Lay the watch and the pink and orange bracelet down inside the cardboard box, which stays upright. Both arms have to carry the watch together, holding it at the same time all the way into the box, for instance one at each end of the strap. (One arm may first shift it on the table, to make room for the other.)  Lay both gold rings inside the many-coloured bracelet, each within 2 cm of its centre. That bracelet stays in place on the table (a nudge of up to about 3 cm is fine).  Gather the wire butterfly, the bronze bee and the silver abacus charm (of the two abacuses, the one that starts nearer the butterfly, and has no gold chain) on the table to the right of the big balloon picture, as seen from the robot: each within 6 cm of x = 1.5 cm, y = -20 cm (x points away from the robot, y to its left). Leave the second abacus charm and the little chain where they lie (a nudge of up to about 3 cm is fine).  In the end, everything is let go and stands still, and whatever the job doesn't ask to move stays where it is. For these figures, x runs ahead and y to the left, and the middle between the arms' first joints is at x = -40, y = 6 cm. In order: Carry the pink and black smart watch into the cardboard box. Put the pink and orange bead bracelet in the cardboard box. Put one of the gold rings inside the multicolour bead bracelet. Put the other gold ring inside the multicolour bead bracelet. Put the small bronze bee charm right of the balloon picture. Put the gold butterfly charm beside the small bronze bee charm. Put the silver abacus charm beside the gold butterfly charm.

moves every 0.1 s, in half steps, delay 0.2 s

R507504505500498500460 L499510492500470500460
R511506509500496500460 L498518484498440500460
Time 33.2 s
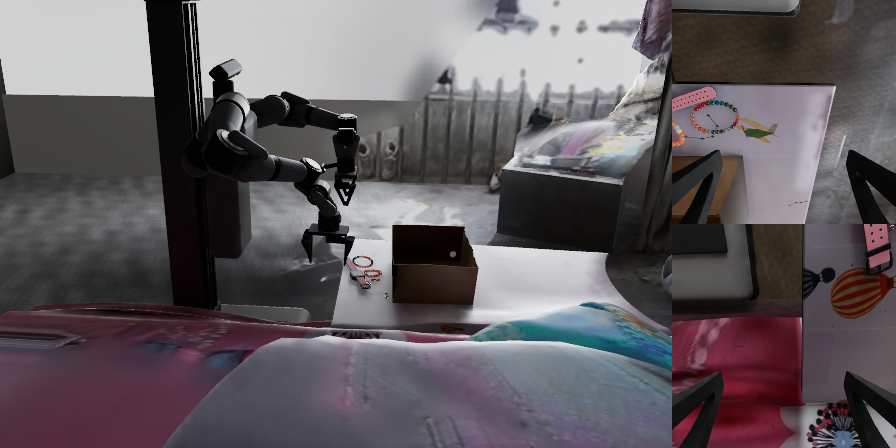C521 R497683659497600499599503488089e441595611 L510669753502600502507498600089e455607817

R520512518500496498469 L492536475498430502466
R525518526502496500489 L493548469500430502487
R534526537502494500500e550522519 L486554459498432502500e517504484
R540528540e557526527 L504534453498434496500
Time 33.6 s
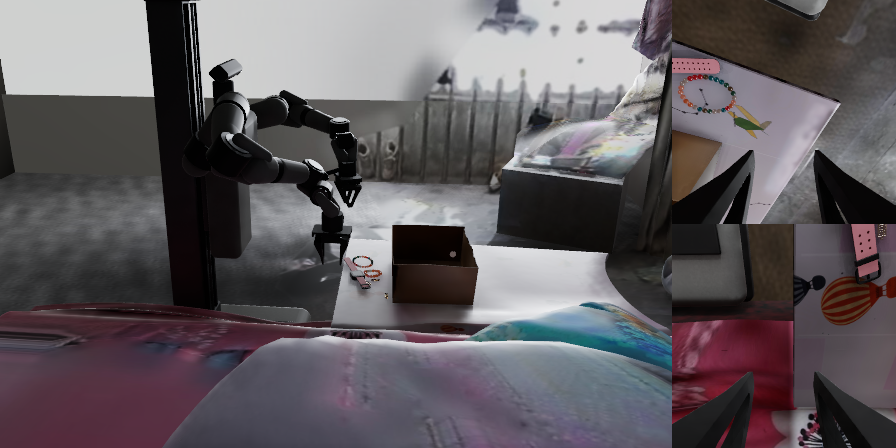C521 R500685661499600499600501491044e444597612 L510675749501600502466498594041e455607817

R549524548500494498500 L522522456499432490500
R551524549502494498500 L501536452498432498500e531564469
R549528546 L491542453498432502500
R544530544502496500500 L504538453498432496500
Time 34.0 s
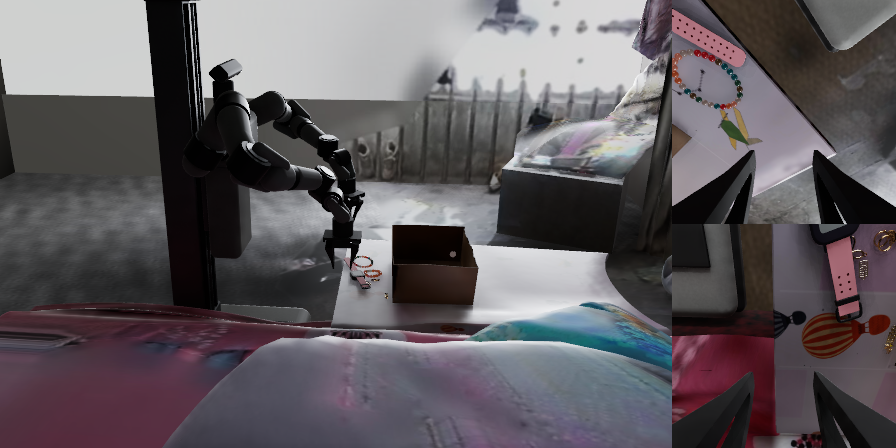C521 R510692670500600499600500495044e455604617 L508686740499600501421499561041e459616812

R538530543502494500500 L500542454496432498500
R534528539 L488554457496432504500e544554439
R525530530500496500500 L493550469498452502500e537532450
R518530524 L508534475498474496500
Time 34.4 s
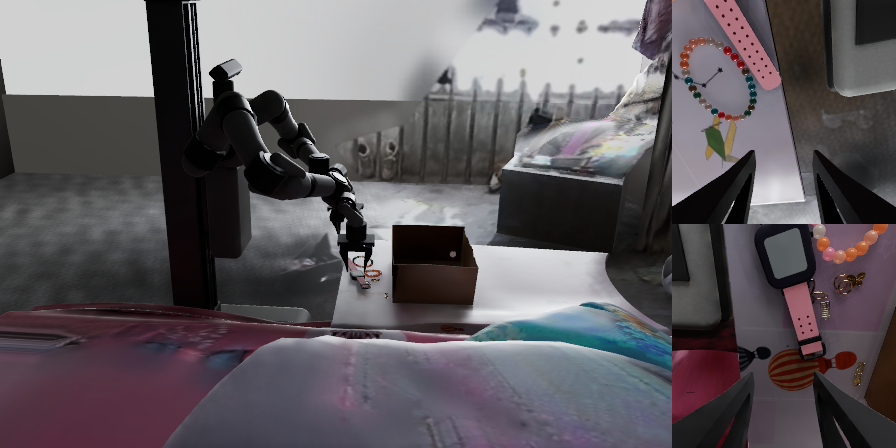C521 R518698677500600499600500496044e463611623 L508697733498600501401498514041e465629804

R510528515 L511526487498488496500
R505526510 L501530494
R501518506 L496524498
R500512504 L500514498e504498498
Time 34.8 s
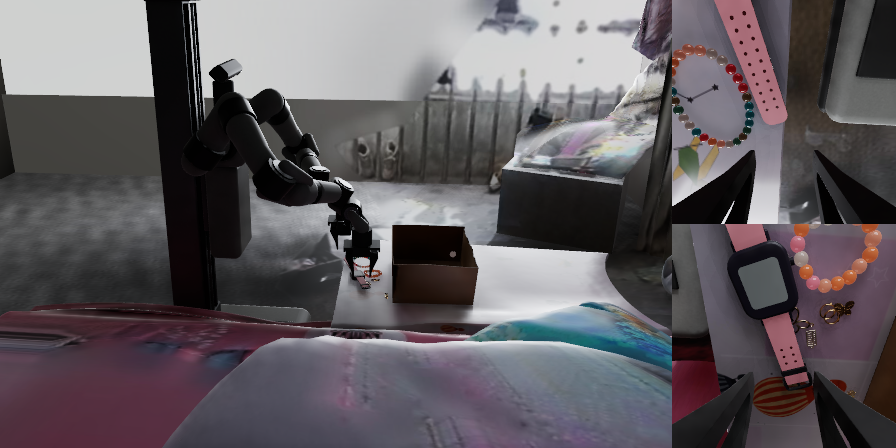C521 R520703680500600499600500498044e466615626 L508703730499600500400499503041e469635798

R502506504 L502506498e506492499
L504498500
L504496498
hold
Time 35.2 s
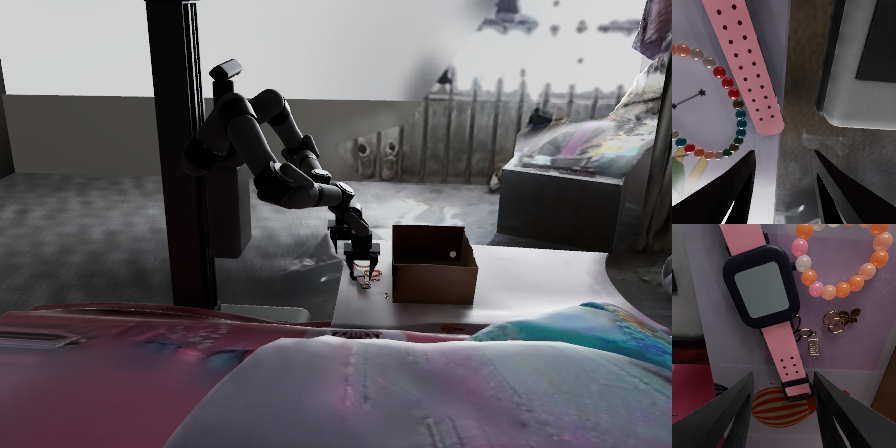C521 R520705680500600499600500498044e467616627 L508705730499600500400499502041e469635797

hold
hold
hold
hold
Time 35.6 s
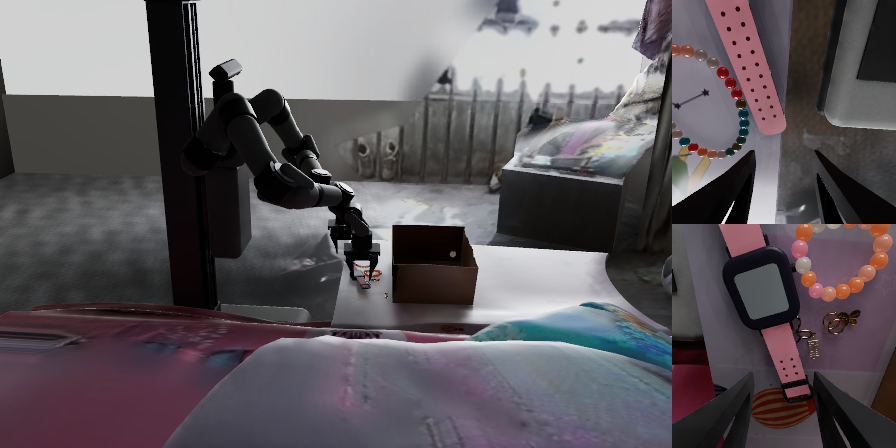C521 R520705680500600499600500498044e467617627 L509705730499600500400499502041e469635797

hold
R506500497502498500500 L503504494500498500500
R512500497502496500500 L507508487500496498500
R509510493 L503514486
R503520494 L501518488
R498518500 L499516486
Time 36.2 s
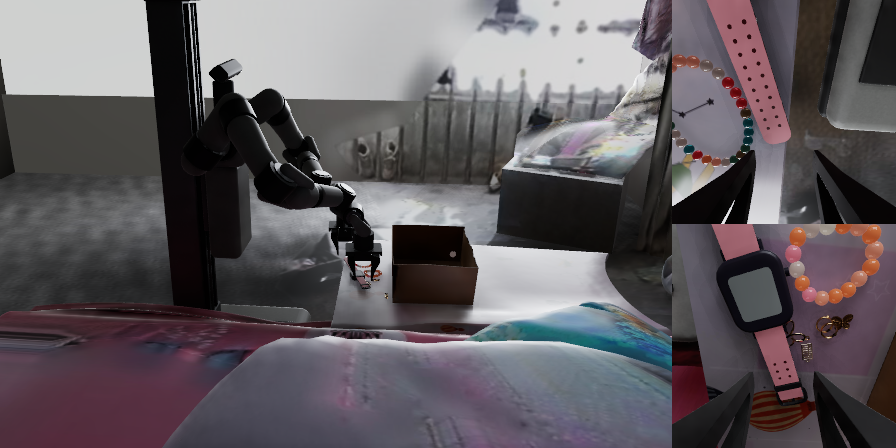C521 R522706680501600500600499500044e467617627 L510706727500600500400500502041e470637795

R496514504 L494512478
R500506502500498500488 L494506476
R500504500500498500488 L496504480
R500500500498500500494 L499504492500498502478
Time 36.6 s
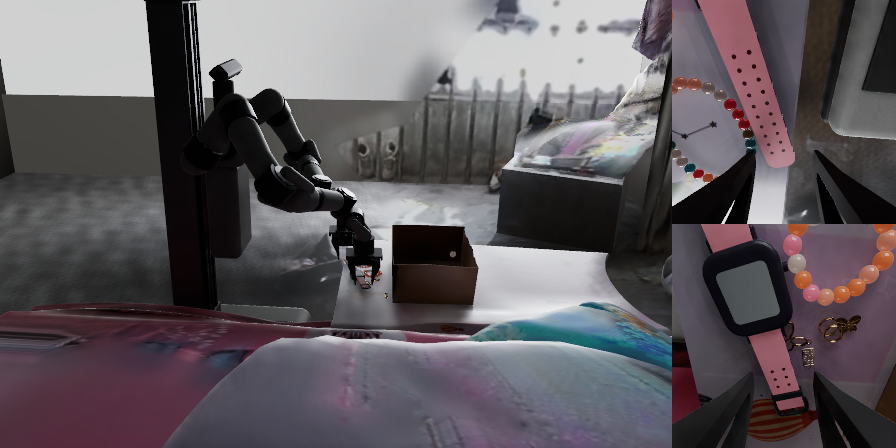C521 R522709680500600500600500500038e467618628 L510708723501600499400501502041e471639792

R498500500 L506502499500498502478
L504500504500498502488
L500500504500498502493
L498500502500498502494
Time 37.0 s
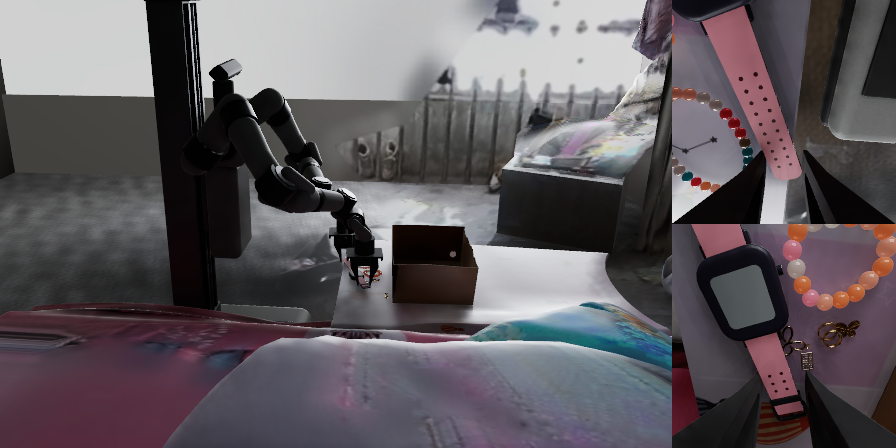C521 R522709680500600500600500501031e467619628 L510709722501600500400501501025e472640791

L498500502500498502494
L496500502500498502504
hold
hold
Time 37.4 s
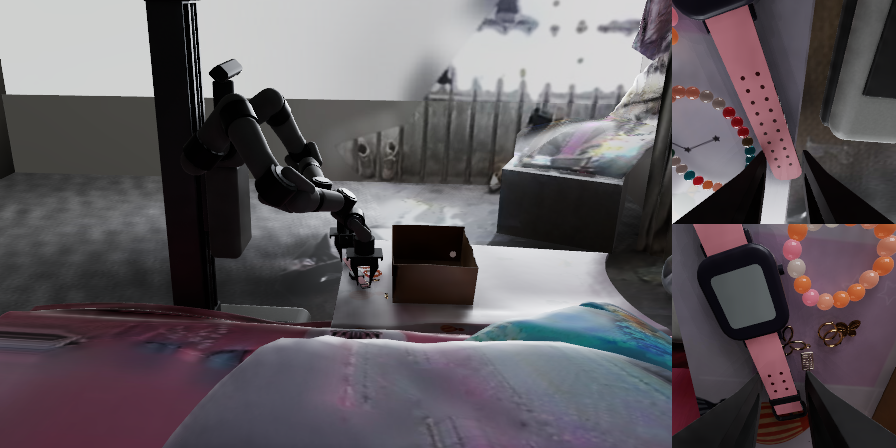C521 R522709680500600500600500500031e467619628 L510709722501600500400501501025e472640791

hold
R500500498500500500488
R500500498500500500488
R502500498500500500493
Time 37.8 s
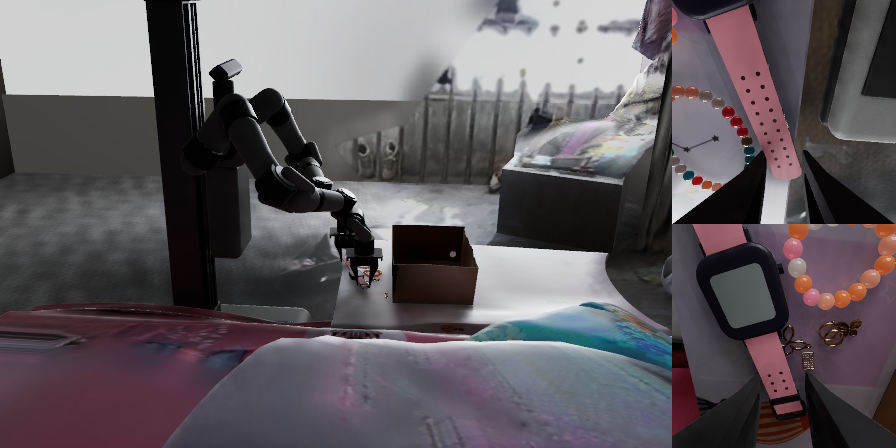C521 R522709680500600500600500500029e467619628 L510709722500600500400500501025e472640791

R502500500500500500494
R500502498500500500494
R500502498500500500495
R500500498500500500505
hold
R500494500 L500494500
R500486500 L500486500
R500466502 L500466498
R502448500 L502450498
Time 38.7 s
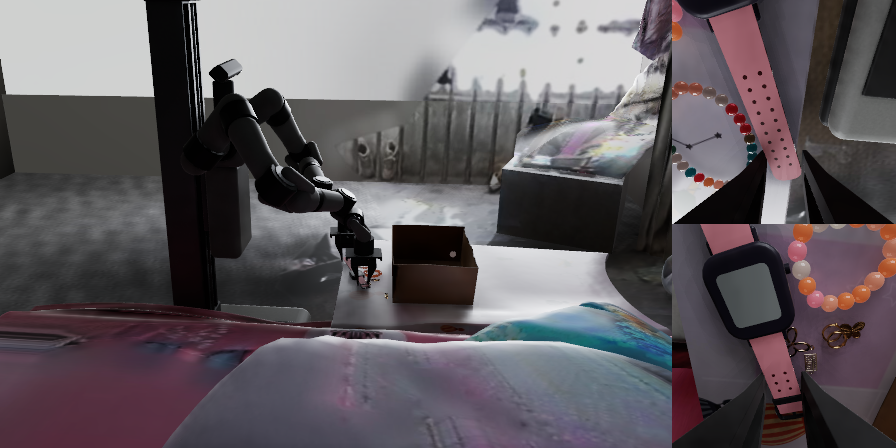C521 R522709680499600500600501501025e467618628 L510708723500600500400500500025e472639791

R504414500 L504416496
R504388500 L502390496
R525372494 L524374494
R543372490500502496500 L543374492500504496500e538390496
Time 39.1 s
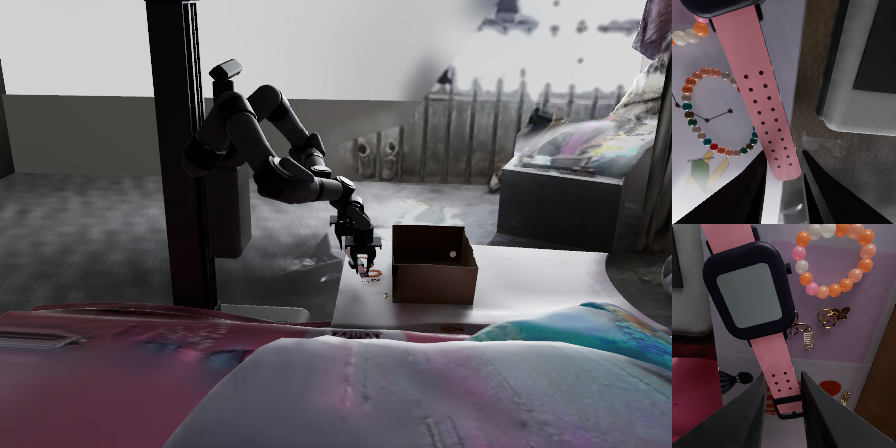C521 R521694681498600500600502501025e467610626 L510693723499600500400499499025e477628792

R577402485500504498500 L579406484e536414480
R608428477500504496500 L613432479502506496500
R623466468500506498500 L622470472500508500500
R622488472500504498500 L620490470500508502500
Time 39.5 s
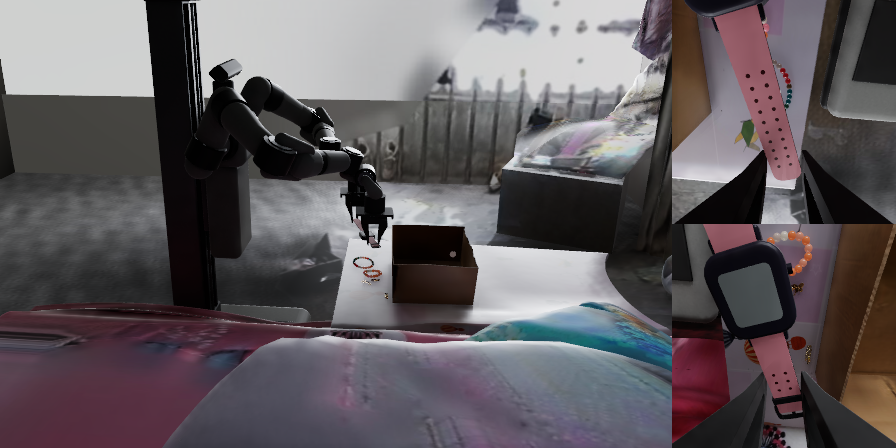C521 R532676678498600500600502499025e468600627 L522675721501600500400501500024e483614790

R624504470500506498500 L621508468500506502500
R624512472 L618518469500506502500e537490422
R602540478498504498500 L598544470498506502500e529498423
R583562484498506498500 L580564476500506500500
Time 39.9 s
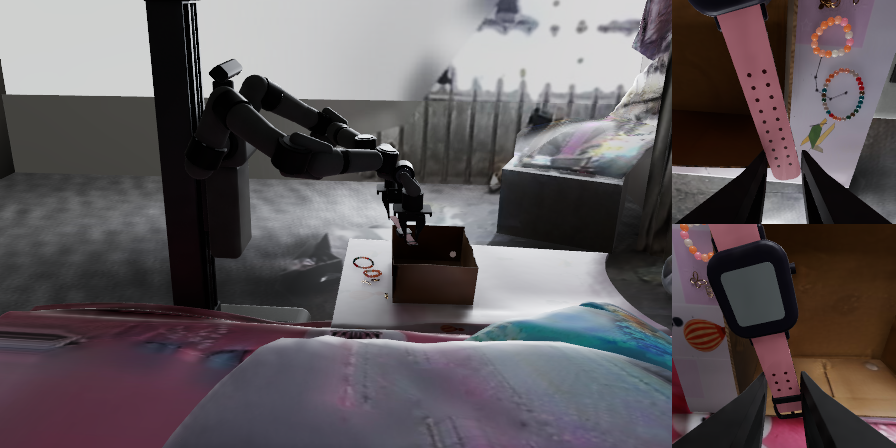C521 R560675672498600501600502497024e478604640 L551674715501600500400501504024e491614776

R551582489 L544584482498506502500
R525592494 L517600486498506504500
R510586497 L499596492
R504576496 L495584490
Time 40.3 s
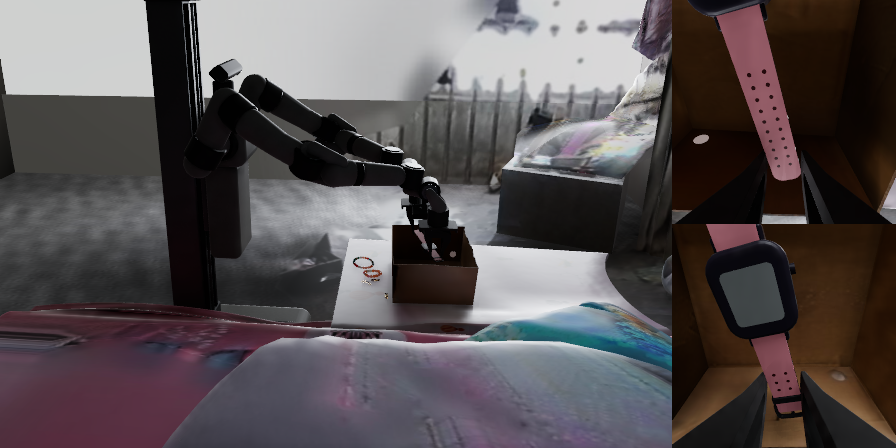C521 R571689670499600500600501495024e486612654 L564687714502600500400502506024e494617765

R506560497 L495568494
R506552499 L495560492
R504542500 L495550494
R504534498 L493544495
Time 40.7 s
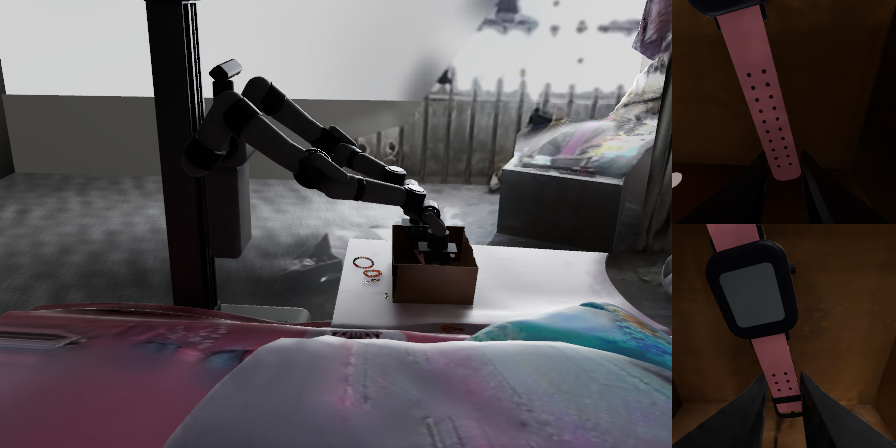C521 R571702670498600500600502495024e487618660 L564699713501600501400501507024e493624761

R506522499 L495532494
R504514500 L495524494
R504506498500502498514 L495516494498502502514
R508498499500500496512 L497508494498502500511
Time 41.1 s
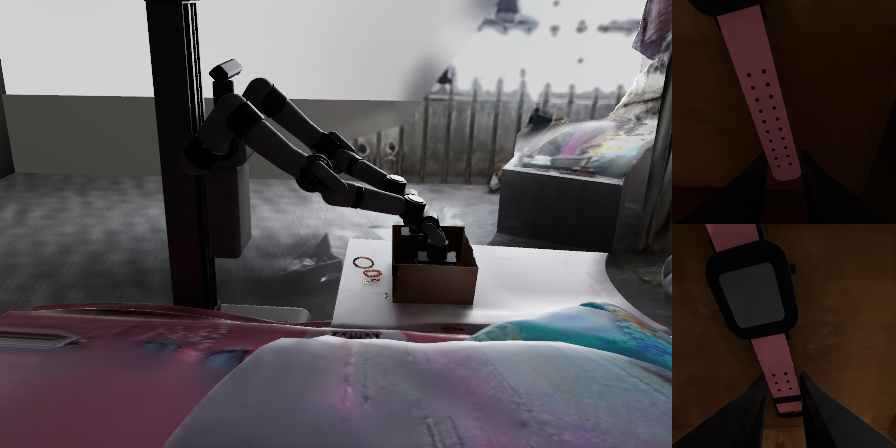C521 R571709670498600500600502494024e488622664 L564706713501600501400501507024e493627759

R504498502502500498507 L498506496498500500507
L500504496
hold
hold
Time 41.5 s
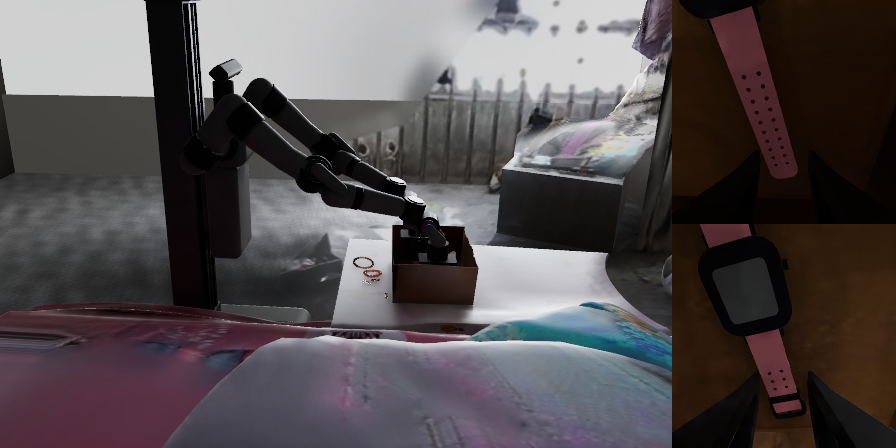C521 R572709669500600500600500494035e488622664 L563707713500600500400500507034e493628758

hold
hold
hold
hold
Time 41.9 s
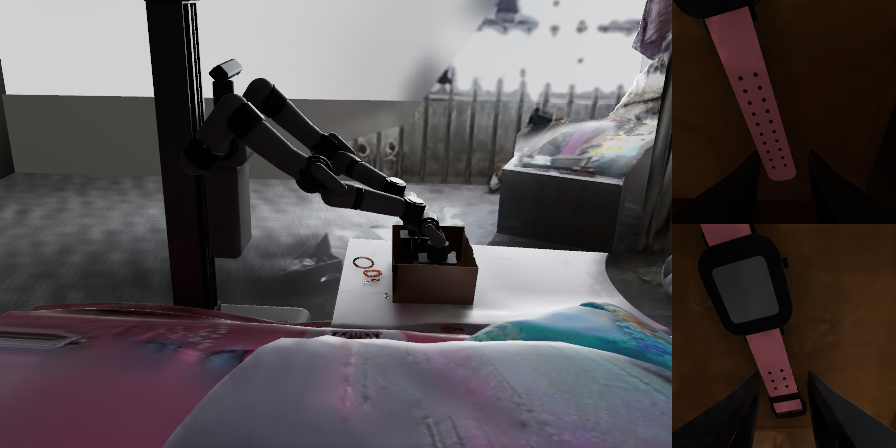C521 R572709669500600500600500493035e488622664 L563708713500600500400500507034e493628758

hold
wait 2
R500484500 L500484500
R500468500 L500470500
R505432493 L502442504
